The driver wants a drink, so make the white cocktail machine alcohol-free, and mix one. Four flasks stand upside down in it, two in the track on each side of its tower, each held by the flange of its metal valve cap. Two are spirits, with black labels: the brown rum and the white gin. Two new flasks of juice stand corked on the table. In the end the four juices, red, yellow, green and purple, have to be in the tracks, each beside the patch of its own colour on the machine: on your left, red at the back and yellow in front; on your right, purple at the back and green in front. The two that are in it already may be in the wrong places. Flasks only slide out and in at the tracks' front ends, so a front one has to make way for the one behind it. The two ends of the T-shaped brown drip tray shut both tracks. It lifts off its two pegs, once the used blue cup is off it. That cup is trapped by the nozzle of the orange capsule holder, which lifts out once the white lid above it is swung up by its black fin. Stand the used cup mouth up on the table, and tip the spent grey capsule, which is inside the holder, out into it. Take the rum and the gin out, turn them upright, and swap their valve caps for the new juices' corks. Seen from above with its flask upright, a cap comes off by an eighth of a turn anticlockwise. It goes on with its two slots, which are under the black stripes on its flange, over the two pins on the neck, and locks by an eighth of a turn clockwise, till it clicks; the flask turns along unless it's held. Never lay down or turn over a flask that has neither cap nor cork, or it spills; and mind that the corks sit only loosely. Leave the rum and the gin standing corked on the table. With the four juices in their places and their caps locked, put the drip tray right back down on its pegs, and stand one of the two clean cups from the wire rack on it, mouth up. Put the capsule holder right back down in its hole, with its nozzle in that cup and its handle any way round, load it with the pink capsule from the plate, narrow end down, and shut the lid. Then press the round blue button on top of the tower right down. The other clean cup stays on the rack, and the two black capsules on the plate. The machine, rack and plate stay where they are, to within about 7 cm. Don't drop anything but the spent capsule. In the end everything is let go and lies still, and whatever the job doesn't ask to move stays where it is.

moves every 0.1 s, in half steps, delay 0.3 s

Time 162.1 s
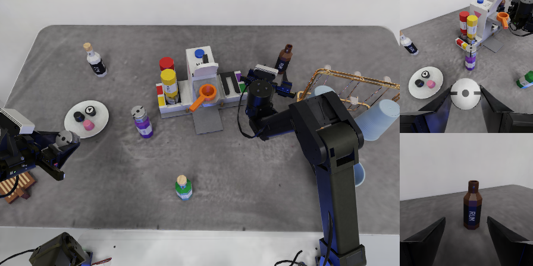C562 R562664392543511589590499456060 L431627312546562563581499442039

R388508426506450500500
R385506429507446502500
R382504432507442502500
R381506433507442502500
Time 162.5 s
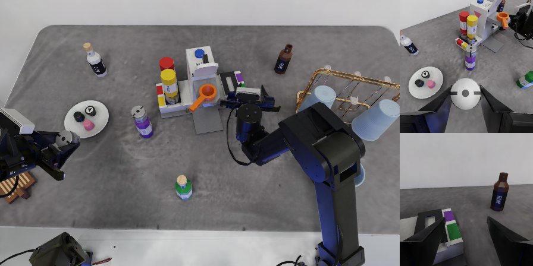C562 R539665375514513598599500486060 L431627312546562563581499442039

R376504435510440502500
R372502436510440502500
R372498439508440503500
R371496440508440503500
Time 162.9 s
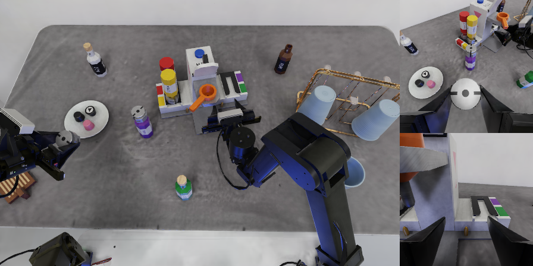C562 R517668362478510597598500522060 L431627312546562563581499442039

R372494441507440505500
R372494441507442505500
R387494446506448503500
R403500451504456502500
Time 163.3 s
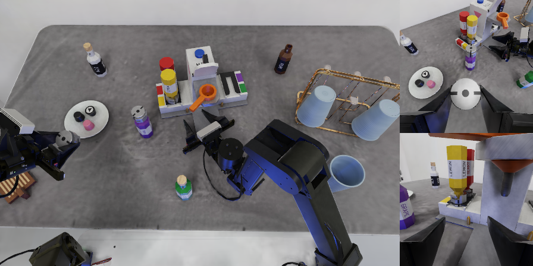C562 R493669351443505582582501557060 L431627312546562563581499442039

R430500466501468501500
R449502474500476500500
R474502486500486500500
R489502491499494499500
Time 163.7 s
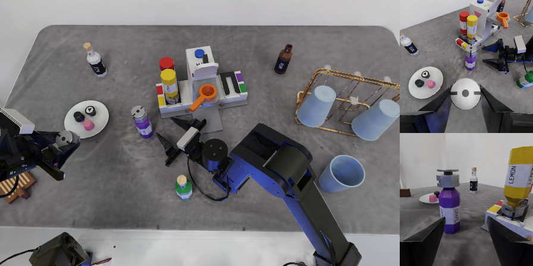C562 R473668342421500561561501579060 L431627312546562563581499442039

R497502494
R497500494
R496496496
R497496497
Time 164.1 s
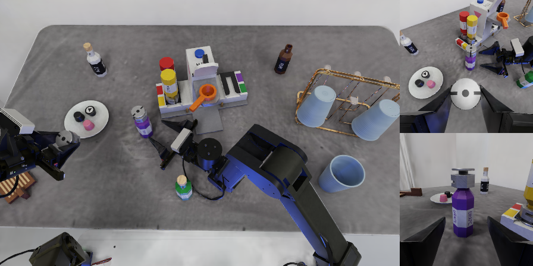C562 R468668340417500555555501583060 L431627312546562563581499442039

hold
hold
hold
hold
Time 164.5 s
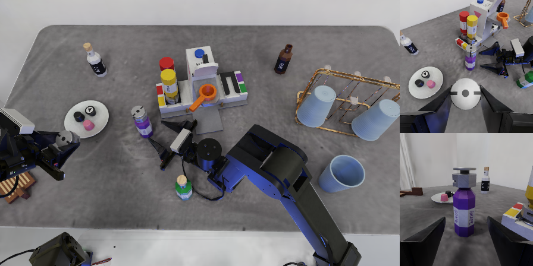C562 R468668340416500555555501584060 L431627312546562563581499442039

R483502508
R464506517
R457510521
R461516523499500499500
R467514523
R472512523
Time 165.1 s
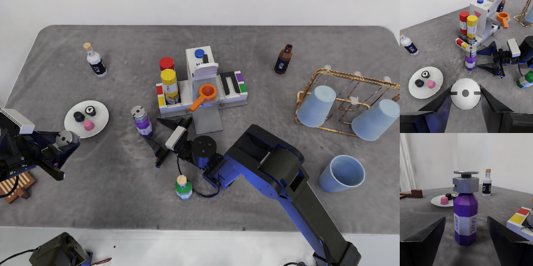C562 R463667342416499554554500584060 L431627312546562563581499442039

R484510512
R497508506
R501508501500502500460
R501506501500502500460
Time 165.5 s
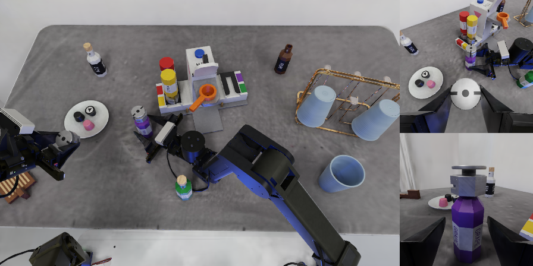C562 R457669346415499553553500585060 L431627312546562563581499442039

R501504501500502500460
R501504501500502500460
R500504500500502500460
R500504500500502500460
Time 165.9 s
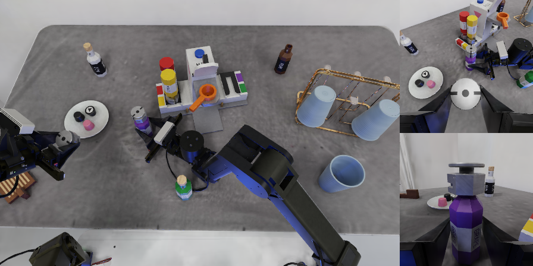C562 R456669346416499554554500584041 L431627312546562563581499442039

hold
hold
R500482500
R500462500
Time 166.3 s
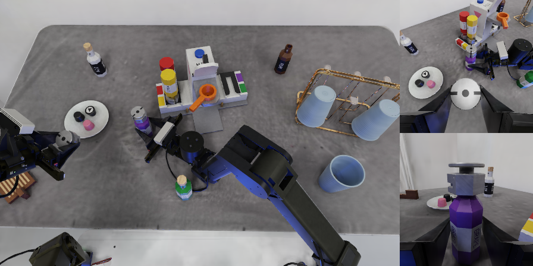C562 R456669346416499555555500584041 L431627312546562563581499442039

R510446490493500504490
R522430482490502512490
R547414465476506527490
R567410452462510538490
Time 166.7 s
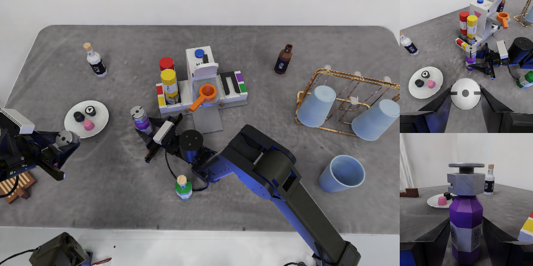C562 R457668345416503554555501584041 L431627312546562563581499442039

R584402449451514551490
R592396453447516557490
R603400467441518563490
R608406479438520568490
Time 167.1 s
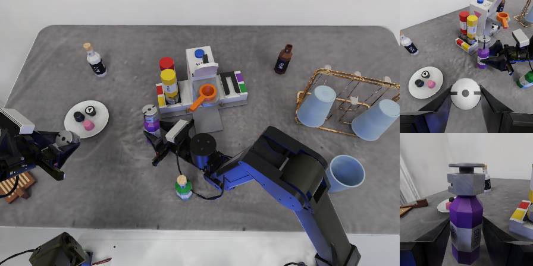C562 R468659337418506558557526578041 L431627312546562563581499442039

R610420498434520573490
R611434511431520575490
R604450527433518578490
R593460536435516580490
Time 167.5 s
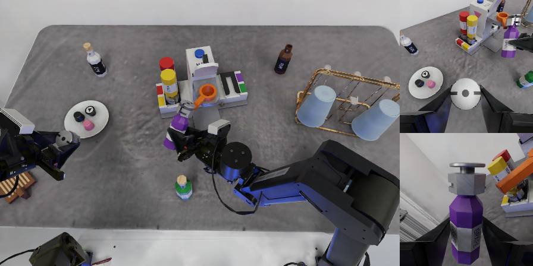C562 R487645329425503566548572551041 L431627312546562563581499442039

R580470545439514581490
R573476549442514584490
R562486555444514587490
R553490560449516589490
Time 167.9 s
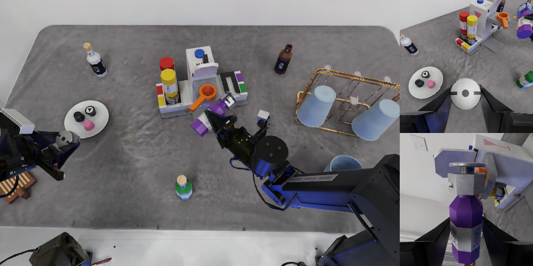C562 R507640336435504576512599505041 L431627312546562563581499442039

R543492564453516590490
R539494565457516592490
R532500563460516595490
R527502562461516596490
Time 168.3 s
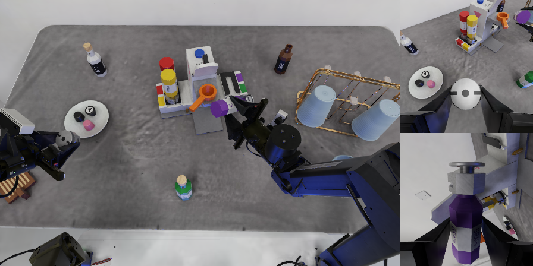C562 R519643347444506583461586468041 L431627312546562563581499442039

R522500556470516588490
R521498549476516580490
R517490536484512562490
R513482526490510548490
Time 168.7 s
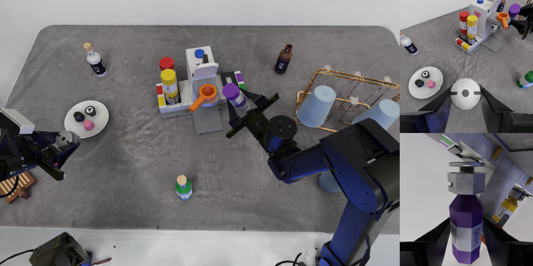C562 R525650359452506588420540454041 L431627312546562563581499442039

R506474516500506530490
R504472507506502516490
R503470503510500507490
R503468503510500505490
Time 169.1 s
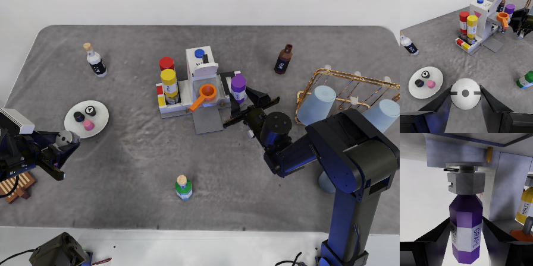C562 R527654365459505591409504458041 L431627312546562563581499442039

R503468503510500505490
R503470503510502505490
R501474501508500503490
R501484501
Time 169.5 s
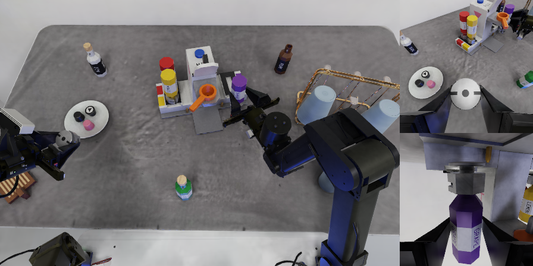C562 R527654365459504591409502459041 L431627312546562563581499442039

R500492500
hold
hold
hold
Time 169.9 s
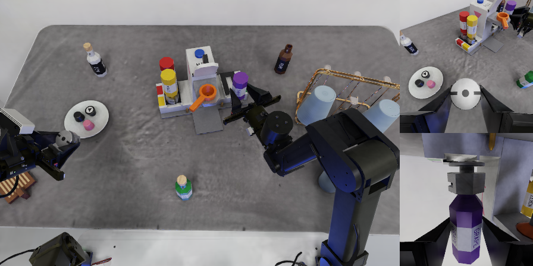C562 R528651366459501591409502459041 L431627312546562563581499442039

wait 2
R494506514499500501490
R490512528
R493522525
R497530514
R498520507
R500506503
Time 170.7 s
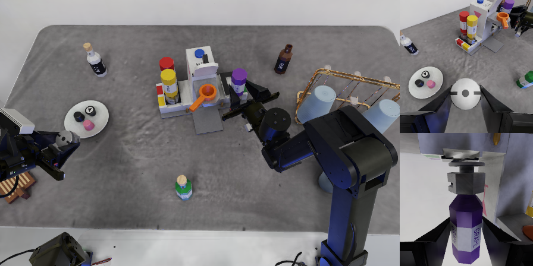C562 R527651369460499591409501460041 L431627312546562563581499442039

R498502510
R496502520
R496504525
R496508525
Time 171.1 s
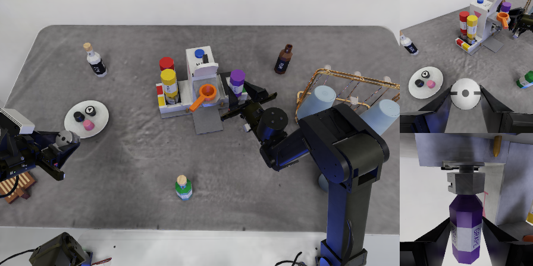C562 R526653370459500591409501459041 L431627312546562563581499442039

R495506527
R495504527
R492504535
R491504544
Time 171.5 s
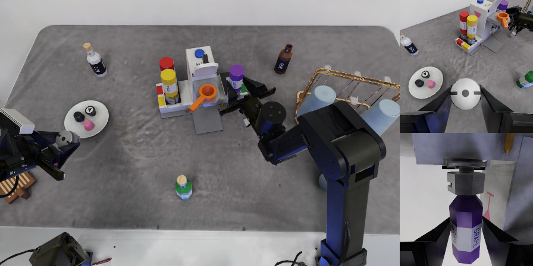C562 R526653374460500592409501460041 L431627312546562563581499442039

R491504549
R491502549
R491504546
R493504542
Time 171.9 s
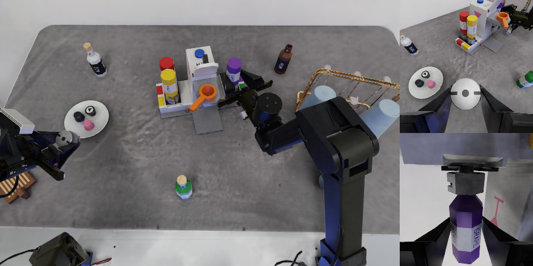C562 R525653382460500592408501460041 L431627312546562563581499442039

R496504525
R498504510
R497504503
R499504501
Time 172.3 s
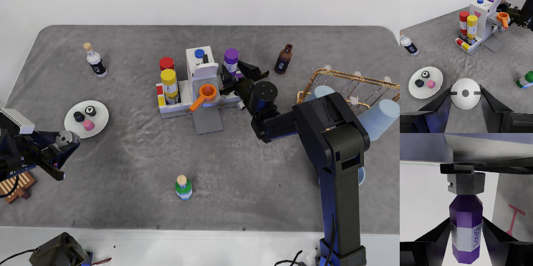C562 R523653391460500592408501460041 L431627312546562563581499442039

R499504501
R499504501
hold
hold
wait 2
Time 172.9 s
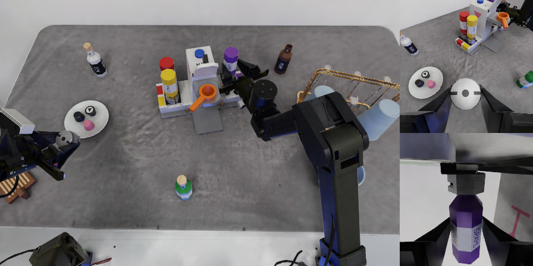C562 R523653391460500592408501460041 L431627312546562563581499442039

hold
R500502500500500500514
R500502500500500500514
R500500500500500500511
R500510497
R500510497
R500508500
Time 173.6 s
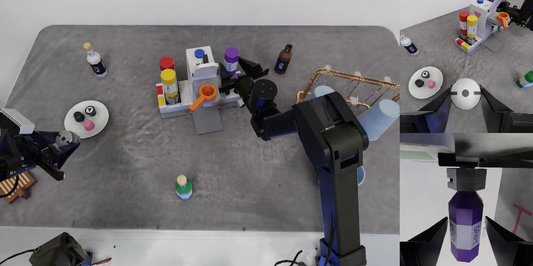C562 R523652392460499592408501460053 L431627312546562563581499442039

R500506500
hold
hold
R511502474
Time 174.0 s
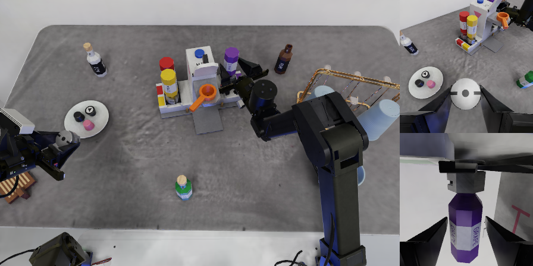C562 R523653391460500592408501460054 L431627312546562563581499442039

R522502450
R524494437503498494500
R521484434508498488500
R501480422514490457500
R485478410520484430500
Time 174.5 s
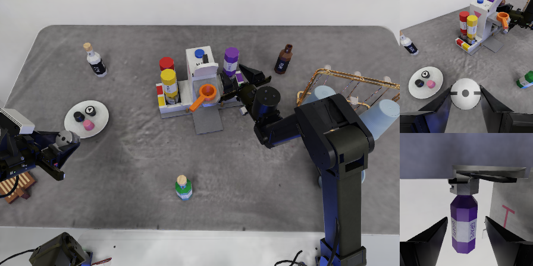C562 R525655385459503591409501459054 L431627312546562563581499442039

R471478398526474410500
R470486397528470401500
R472490403531466398494
R472492408534462398494
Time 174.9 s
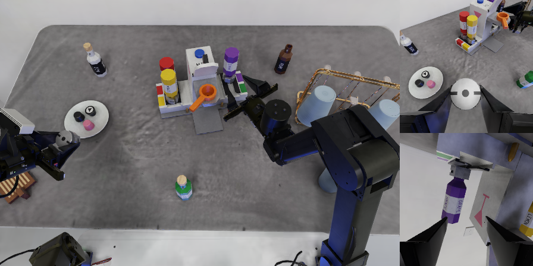C562 R525651368454508588417530454054 L431627312546562563581499442039

R472496414536458401495
R472496417539454404500
R472498420542450407500
R473498424543448408500
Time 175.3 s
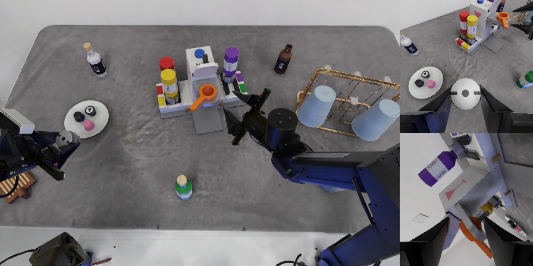C562 R519647349444523579463578450048 L431627312546562563581499442039

R472498425544444412500
R472494425547442415500
R470496424548438420500
R470496424550436421500
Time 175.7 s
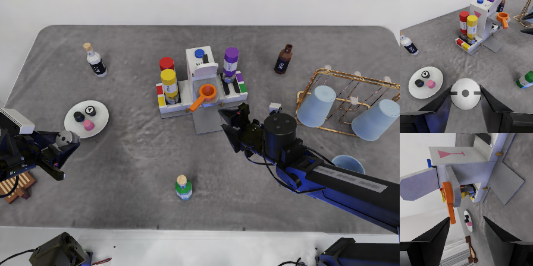C562 R513646334436538567526592472047 L431627312546562563581499442039

R472496423551434425500
R472494420554432428500
R471494418553430434500
R471494415553428437500
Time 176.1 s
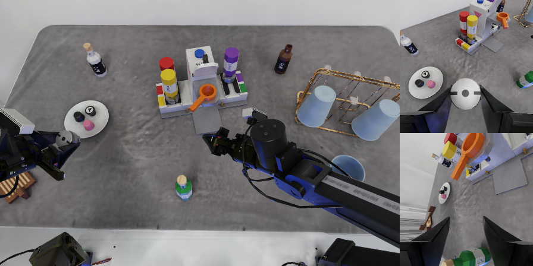C562 R506644318433553552569570517047 L431627312546562563581499442039

R474494425549434447500
R478494436543440455500
R486494456532454467500
R491494470525466477500
